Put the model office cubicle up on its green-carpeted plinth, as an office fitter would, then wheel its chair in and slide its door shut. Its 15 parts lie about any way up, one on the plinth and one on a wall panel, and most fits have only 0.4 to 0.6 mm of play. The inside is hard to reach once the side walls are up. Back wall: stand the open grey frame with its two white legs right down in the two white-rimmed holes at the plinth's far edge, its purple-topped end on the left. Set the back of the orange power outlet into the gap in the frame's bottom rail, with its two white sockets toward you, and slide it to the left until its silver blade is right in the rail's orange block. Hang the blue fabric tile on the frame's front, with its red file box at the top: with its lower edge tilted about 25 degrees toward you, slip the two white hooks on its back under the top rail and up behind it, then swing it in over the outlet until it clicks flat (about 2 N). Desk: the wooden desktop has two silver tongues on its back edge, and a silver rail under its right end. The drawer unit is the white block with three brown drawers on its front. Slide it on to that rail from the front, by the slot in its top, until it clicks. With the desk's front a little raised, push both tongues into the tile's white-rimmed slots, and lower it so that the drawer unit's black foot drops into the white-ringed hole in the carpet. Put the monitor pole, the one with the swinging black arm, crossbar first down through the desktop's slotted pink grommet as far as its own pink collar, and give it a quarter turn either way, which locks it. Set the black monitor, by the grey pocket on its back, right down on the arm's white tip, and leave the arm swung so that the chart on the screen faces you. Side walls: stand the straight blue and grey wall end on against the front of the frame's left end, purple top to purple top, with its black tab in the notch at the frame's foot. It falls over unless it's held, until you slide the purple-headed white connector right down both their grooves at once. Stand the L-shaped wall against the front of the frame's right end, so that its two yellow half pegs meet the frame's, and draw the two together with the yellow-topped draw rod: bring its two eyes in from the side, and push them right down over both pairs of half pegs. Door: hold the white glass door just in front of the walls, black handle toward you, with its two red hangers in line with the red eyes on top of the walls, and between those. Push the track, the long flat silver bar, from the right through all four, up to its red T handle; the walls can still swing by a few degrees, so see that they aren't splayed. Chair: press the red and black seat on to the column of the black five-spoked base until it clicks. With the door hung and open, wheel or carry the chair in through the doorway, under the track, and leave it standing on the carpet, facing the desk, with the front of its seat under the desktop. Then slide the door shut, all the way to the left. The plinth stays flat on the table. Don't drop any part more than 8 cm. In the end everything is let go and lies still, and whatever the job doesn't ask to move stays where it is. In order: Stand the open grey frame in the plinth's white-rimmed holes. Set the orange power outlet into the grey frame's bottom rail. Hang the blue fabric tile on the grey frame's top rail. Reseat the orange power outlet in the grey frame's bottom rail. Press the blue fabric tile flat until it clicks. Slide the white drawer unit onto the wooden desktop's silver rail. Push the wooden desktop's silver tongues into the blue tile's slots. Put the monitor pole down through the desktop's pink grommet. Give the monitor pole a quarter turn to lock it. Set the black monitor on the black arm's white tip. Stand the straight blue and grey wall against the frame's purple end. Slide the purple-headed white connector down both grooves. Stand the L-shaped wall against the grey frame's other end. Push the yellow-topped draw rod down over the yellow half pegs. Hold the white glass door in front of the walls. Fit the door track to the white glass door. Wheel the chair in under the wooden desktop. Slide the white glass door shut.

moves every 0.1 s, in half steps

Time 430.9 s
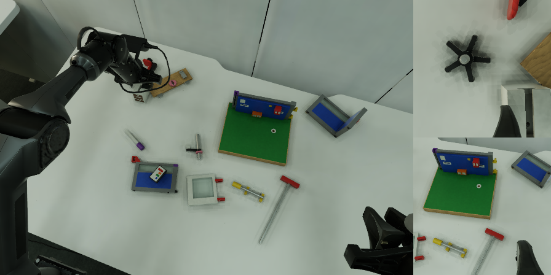C566 R564602263501565576600505494026 L452666366507597524596499473055

L489496499
L492498501
L496498499
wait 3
L497508503
L495518506498498501500
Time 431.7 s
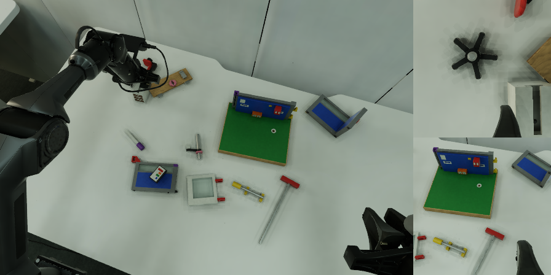C566 R564602263501565576600505494026 L450666366506597523597500474055

L496526508
L498532507
L500532506
L503530510
L504528513
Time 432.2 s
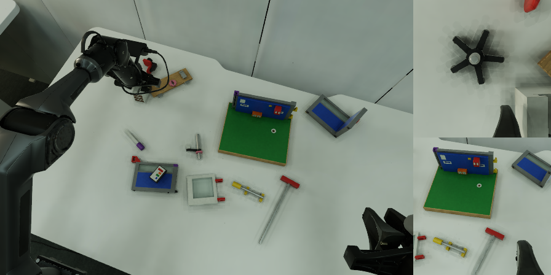C566 R564602263501565576600505494026 L450673367505598520597501474055

L504524513
L504518513
L504516513
L504516513
L504516513
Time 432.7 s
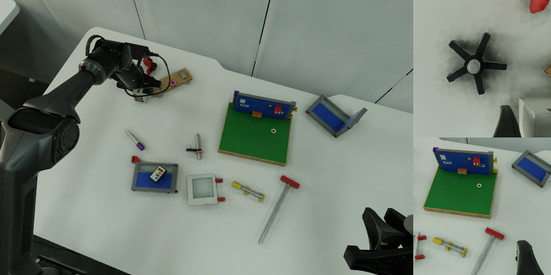C566 R564602263501565576600505494026 L450676368505598520597501474055

L504514513
L504508511
L503504510
L503500510
L503500510
L502500508
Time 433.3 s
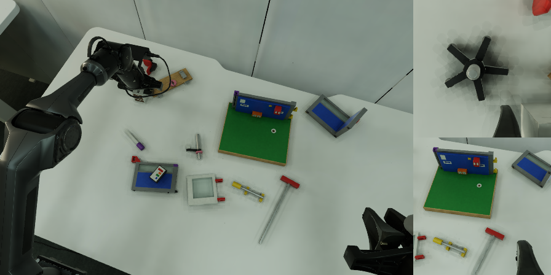C566 R564602263501565576600505494026 L450678368505598520597501474055

L502500508
L502500506
hold
hold
L500502500500500500460
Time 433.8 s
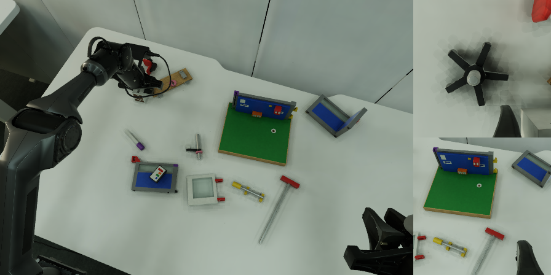C566 R564602263501565576600505494026 L450678369505597522597501474048

L500502500500500500460
L502500499500500500460
L502500499500500500467
L502500499500500500467
L502500499500500500467
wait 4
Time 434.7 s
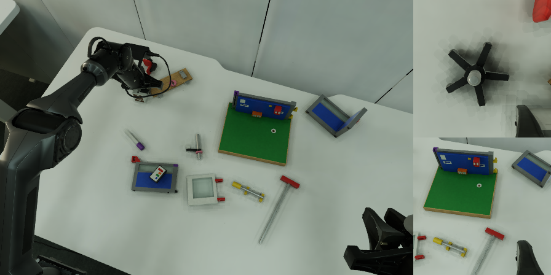C566 R564602263501565576600505494026 L450678369505597522597501475034

R483502524504494501529 L504492499
R465502549508486499529 L506482498
R451504570511480501516 L508474498
R459504557508484499500 L508474498
R458502559508486499500 L513468494
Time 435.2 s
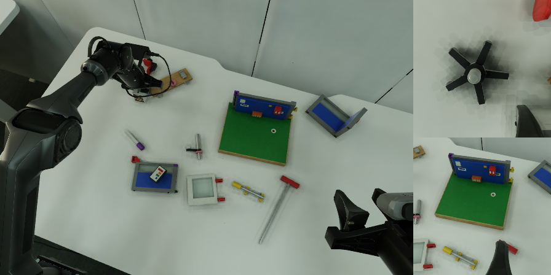C566 R558605271495563578600505502055 L450677369505598522597501475034

R453500565511486501500 L519464494500498500490
R447500578513484502500 L523460493
R460498559511486501500 L519466494
R458500559510488499500 L524468490499496498490
R453506563512488498500 L532468488501492497490
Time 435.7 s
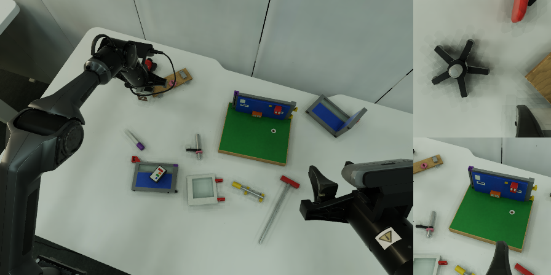C566 R550607283488559580599505511055 L454674368505597522598500478034

R446510574513486500500 L539466485501490497490
R461506556510490499500 L532472488499492498490
R459508555510490499500 L542472480499490498490
R452512559511490501500 L554470472499486496490
R442520569512490498500 L568462468501482496490
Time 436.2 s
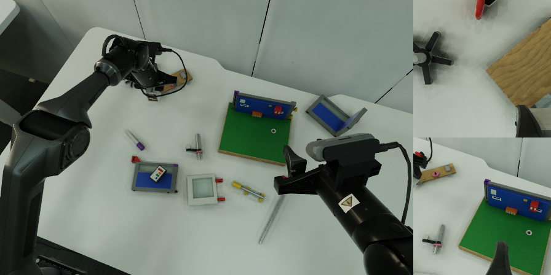C566 R542612295482555582598504519055 L463671366505597523599498486034

R456512552510492499500 L554468472501486496490
R455516550510494499500 L552472467499486496490
R450522554512492498500 L556472464499484496490
R442530560512492498500 L561468460501480496490
R454520546510494499500 L546472467499484496490
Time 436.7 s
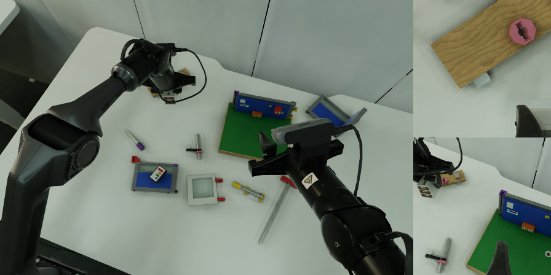C566 R533619305479552583597502523055 L476666360506597525600495498034

R453522544510496499500 L549470463499484496490
R449528545511496496500 L550470459501482496490
R441538552513494494500 L557466455501480496490
R455528537511496494500 L545470465501486496490
R456530535511496496500 L547470462501486496490
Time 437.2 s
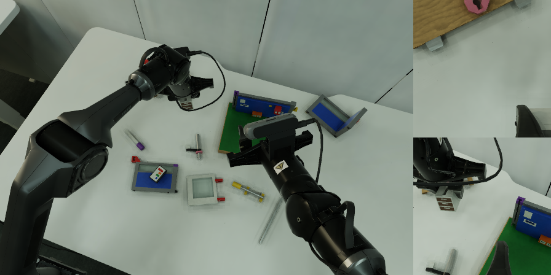C566 R525627313478548585597498526055 L487663353506596527599491509034

R451536537511496496500 L547468458500482494490
R442546542513498496500 L551464450500478494490
R453534532509498495500 L539472458501486496490
R457536530511498494500 L541472456501486496490
R454540533511498494500 L541470451501484496490
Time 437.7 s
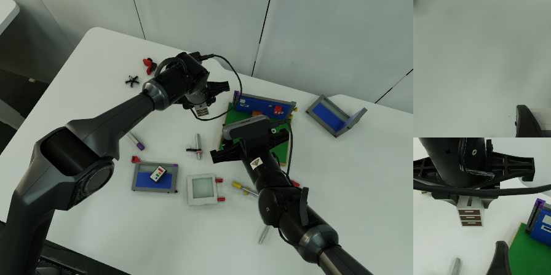C566 R518636318479545586596494527055 L496659347507595529597487519034

R449546537512498492500 L545466450502480493490
R456536527508496493500 L537470457500484494490
R463530522508498493500 L519480473499492498490
R469526520509498495500 L500488485
R469524520509498495500 L491490492
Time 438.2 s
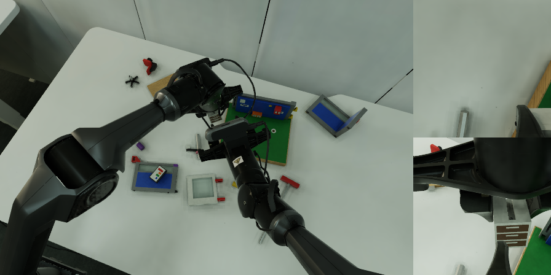C566 R511647324480543588595487527055 L504656340509595531595482527034

R472522517508498498500 L490490495
R473516513506498498500 L491490497
R476510512506498498500 L491490497
R478506509506498498500 L492490496
R478506509506498498500 L495492497
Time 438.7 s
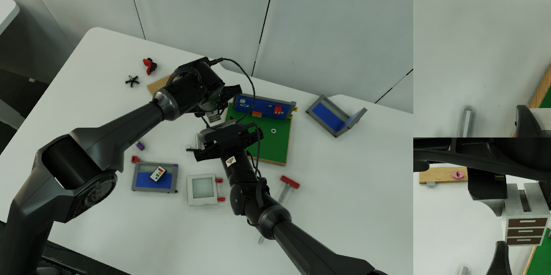C566 R509652326481541589595485527055 L503654340508595531595483527034

R480506509506500498500 L497496499
R480506509
R482502508
R485498505
R487494504
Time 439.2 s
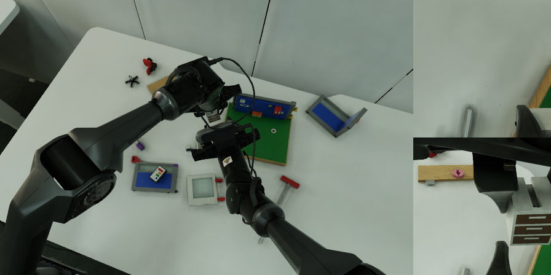C566 R508654327482541589595484527055 L503654339508595531595484527034

R486494502
R486494502
R486494502
R490494501
R494496502
hold
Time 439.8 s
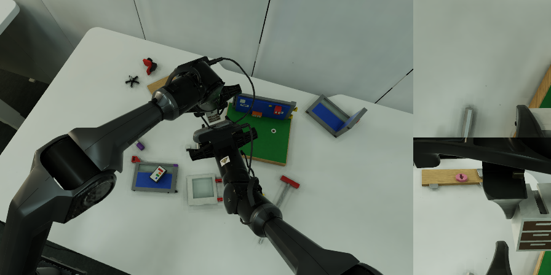C566 R506653327481540590595484527055 L503654339508595531595484527034

hold
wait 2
R501502508
R499504517504500499500
R501504516
R503506516
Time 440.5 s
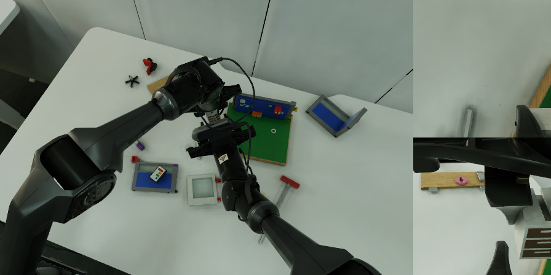C566 R505654329481538590595484527055 L503654339508595531595484527034

R503506516
R504504518
R504506518
R503508516
R505510515
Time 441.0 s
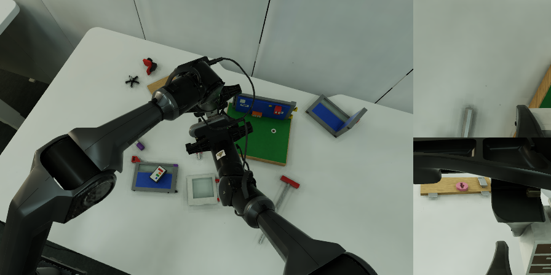C566 R504654332481537591595483527055 L503654339508595531595484527034

R507510508
R508510506
R509508503
R507506502
R509506501
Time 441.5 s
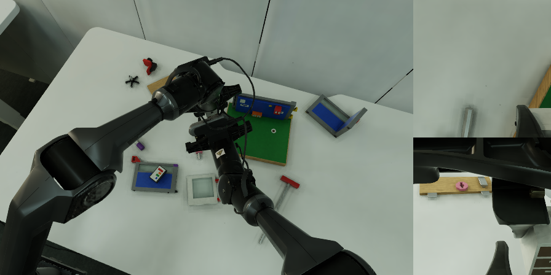C566 R504654333481537591595483527055 L503654339508595531595484527034

R509506501
R507504502
R504502501
hold
hold
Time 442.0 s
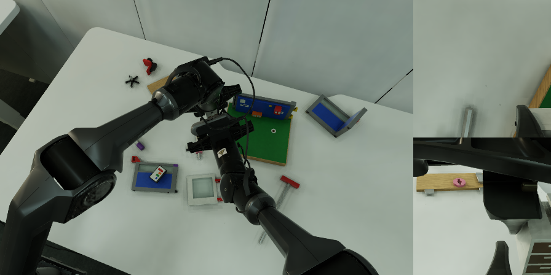C566 R505655333481538590595483527055 L503654339508595531595484527034

hold
R500500500500500500460
R500500500500500500460
R500500500500500500460
R500500500500500500467
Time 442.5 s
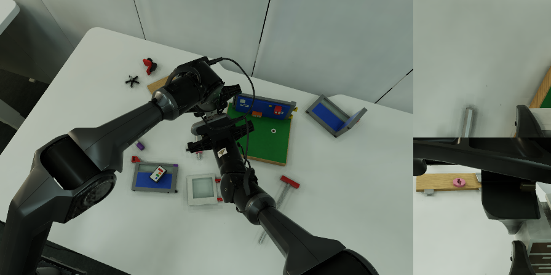C566 R505655333481538590595483527034 L503654339507595531595484527034

R498500501500500500467
R500500500500500500467
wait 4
L500502500500500500514
L500500500500500500511
L500500500500500500509
hold
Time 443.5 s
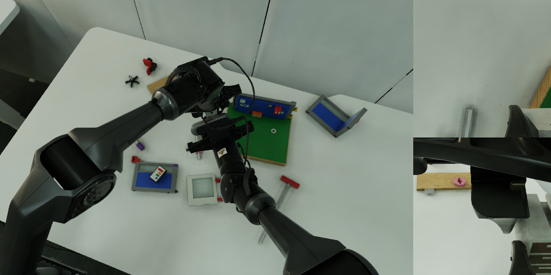C566 R505655333481538590595483527033 L503654339507595531595484527044

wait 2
L501484491
L501468485
L497446478
L495430470
L497448476
L499474484
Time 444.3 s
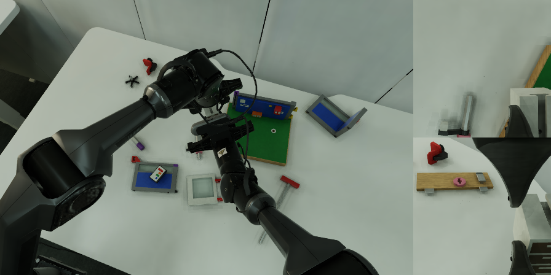C566 R505655333481538590595483527033 L502644337508595531595483527044

L499494490
L499498492
L500498494
L502498493
L500498494
L501498496
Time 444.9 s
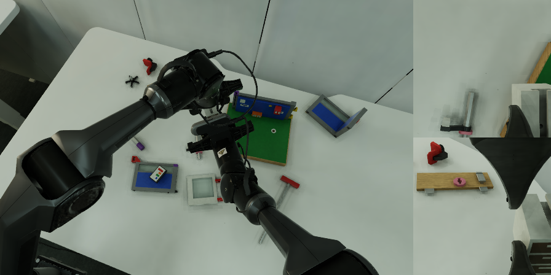C566 R505655333481538590595483527033 L502644336507595531595484527044

hold
hold
hold
hold
R525498505490506507490 L507494515501516496527
R549496510481510514490 L514486531503532491527
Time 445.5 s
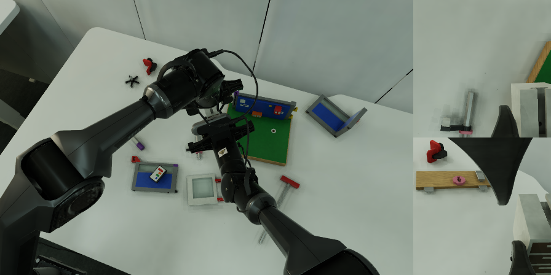C566 R506656333481541589595484527033 L503643336509595530596484523064

R570494509473514521490 L519478546507544487514
R576486509472516526490 L519474561511546482500
R575482506473516527490 L516478564514544483500
R571482500473516527490 L514482563516544484500
R569484493472514526490 L506496559515546489500
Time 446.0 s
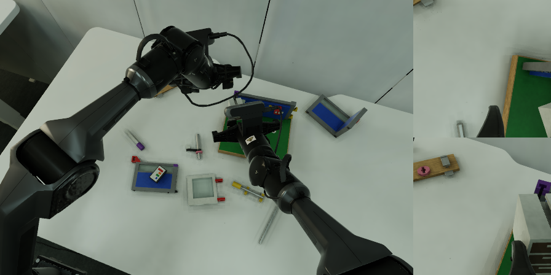C566 R522655334484554582598502517033 L505638346527591530596474492071

R568482489472514526490 L499508557515548489500
R567480485473516527490 L489532552514548491500
R565478481472516526490 L480550550513548494500
R564476478472516526490 L473564546513548496500
R565476473472518526490 L465574542511548496500
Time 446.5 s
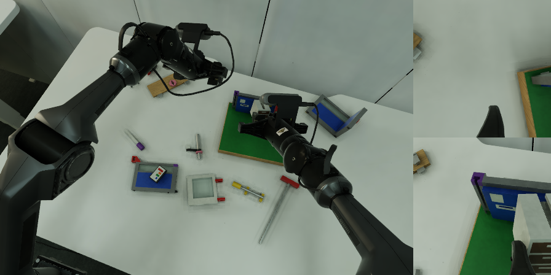C566 R537652331484567573598520503033 L501644354540588525587472459071

R563474467472516524490 L459576542515546493500
R562474464474516523490 L454574546518544492500
R540480473482510516490 L467552536515528493500
R535478472483512518490 L465548536517526493500
R538476467481514519490 L458550540520526491500
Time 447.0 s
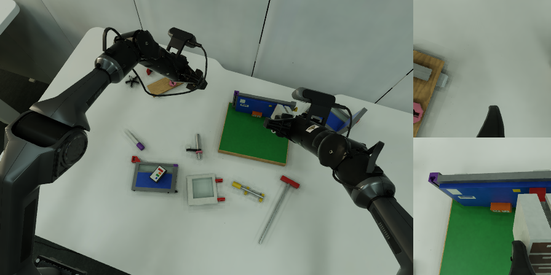C566 R549649325483575564595530490033 L492655361550584521571474435071

R529478472483512518490 L467544534519522494500
R534474468483512518490 L455550537520520496500
R539474463483512518490 L448554542523518495500
R531476465484510516490 L455546537522518495500
R532474463483512518490 L445550538522514495500
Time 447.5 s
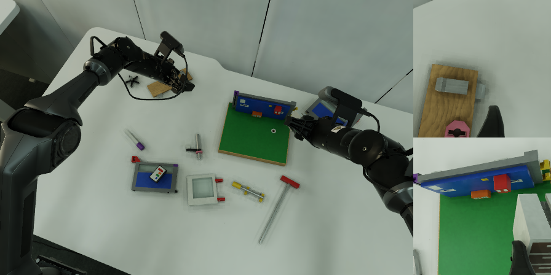C566 R557645319481580556590537477033 L483663367557579524558482421071

R529474459483512518490 L444548536524512497500
R525474461483512518490 L444546536524512497500
R522476464486512515490 L448542533521508500500
R514478470488510514490 L456536527517506501500
R509480474491506511490 L462532520515504500500
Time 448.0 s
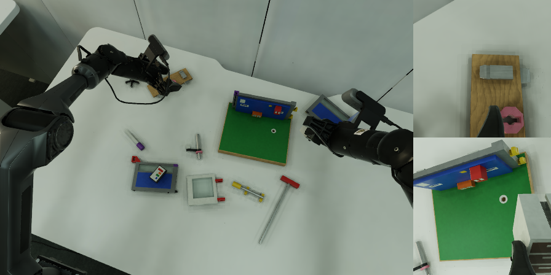C566 R563642313479584551585542467033 L474669372560575529551492415071

R505484477490504509490 L470528518513502500500
R505484482492504509490 L473526515508500499500
R501486485494504508490 L475524514506498500500
R501486485496504508490 L476524512506498500500
R501486485496504508490 L476524512
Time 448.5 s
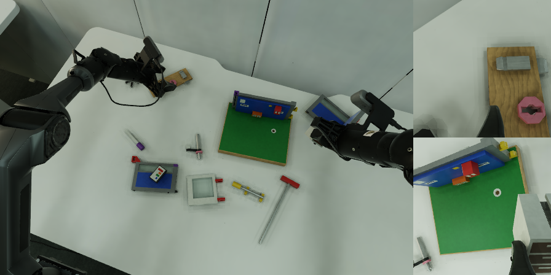C566 R565640310477585548582543463033 L470671374561573533548499412071

R501486485496504508490 L476526512504498499500
R500490485494502508490 L480524509504498499500
R494492487495502506490 L483518507
R493492490497502505490 L487514506
R492492494 L491514505
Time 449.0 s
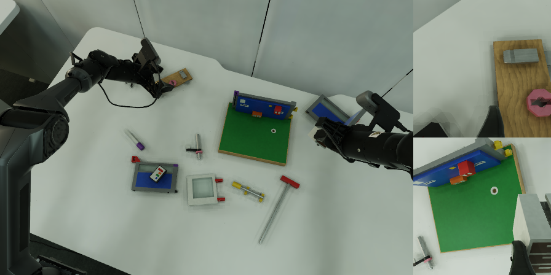C566 R566639309477585547581544461033 L468672374561572534547501412071

R492494494 L491514505
R492496494 L491514505
R492496494 L493514504
R494498495 L494510502
R496500495 L498506501
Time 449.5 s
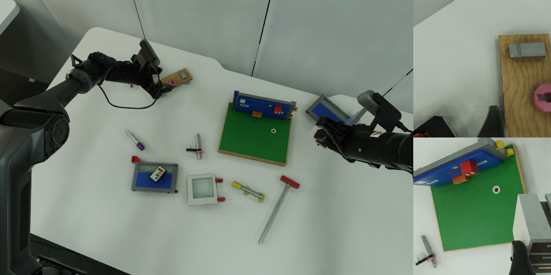C566 R566638309476585547580544460033 L467674375561572534549500413071

R497502497
hold
hold
hold
L508508504
L511514507
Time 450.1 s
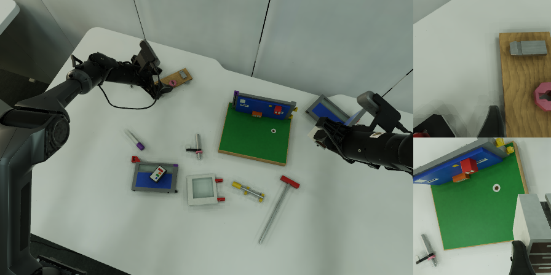C566 R566639308476585547580545460033 L467675375561572534549500413071

L511512507501500502500
L514506510
L516502512
L518502511
L518506509
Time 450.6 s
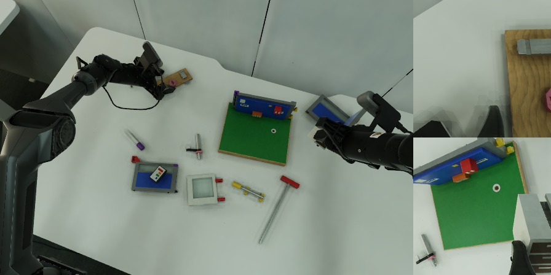C566 R566639308476585546580545460033 L469678377560572535550500413071

L518506509
L515506508
L513502507
L510496505
L508494504
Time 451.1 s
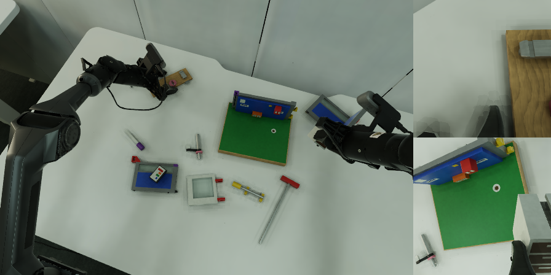C566 R566639308476585546580545460033 L470680377560572534550500413071

L506492505
L506492505
L506492505
L505494503
L504496501
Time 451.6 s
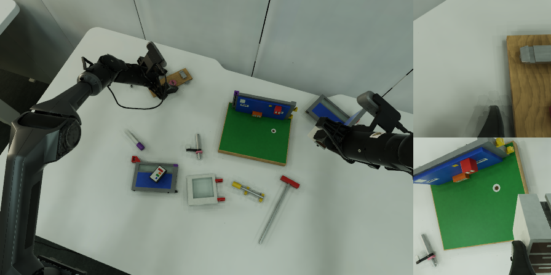C566 R566639308476585546580545460033 L471680378560572535550501413071

hold
hold
hold
L500500500500500500460
L500500500500500500460
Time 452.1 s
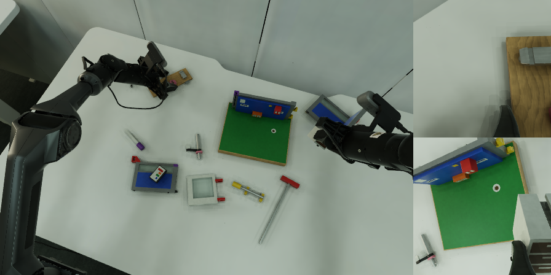C566 R566639308476585546580545460033 L471680378560572535549501413053

L500500500500500500460
L500500500500500500460
L500500500500500500460
L500500500500500500460
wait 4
L500484500
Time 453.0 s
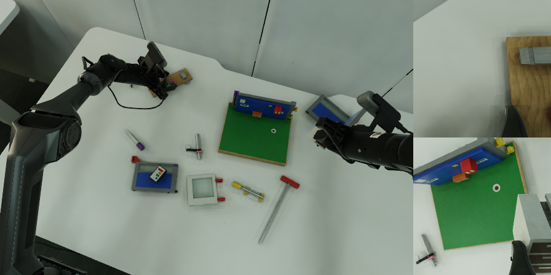C566 R566639308476585546580545460033 L471680378560572535550501413049

L503468501
L502456508505500503490
L505442515511500503490
L510430526521500506490
L511424536528500508490
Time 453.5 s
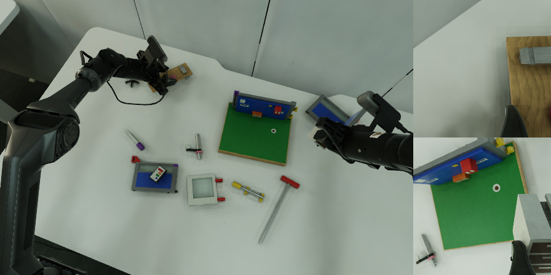C566 R566639308476585546580545460033 L472673380558572538549506413049

L514408550537498511490
L515394560545498515490
L518376564551496515490
L520366563553496515490
L520358557552496513490
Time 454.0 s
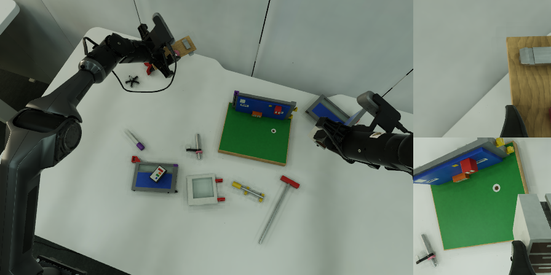C566 R566639308476585546580545460033 L476656390551564558548535420049

L519354553554496512490
L518348545554494510490
L519342540556494510490
L519334532555494508490
L519330526554494506490
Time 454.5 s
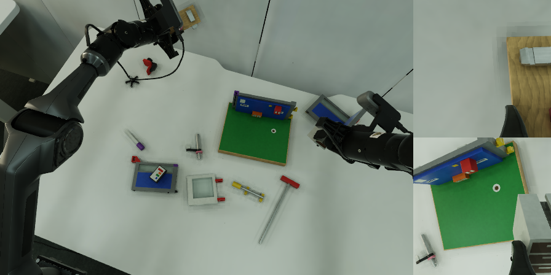C566 R566639308476585546580545460033 L479638396545551573543560432049

L516340524548492499490
L515346522544492492490
L517346522539492485490
L517348522539492483490
L517350522538490482490
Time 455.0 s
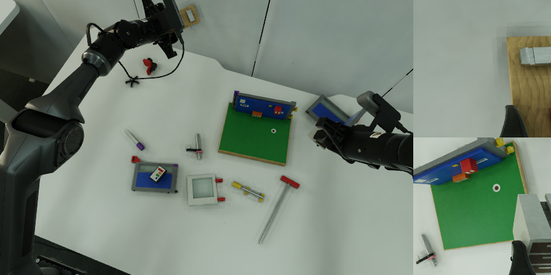C566 R566639308476585546580545460033 L479638397543551574537565433049

L517350522538490482490
L517350522536490480490
L517350522536490480490
L517350522536490480490
L517350522538490480490
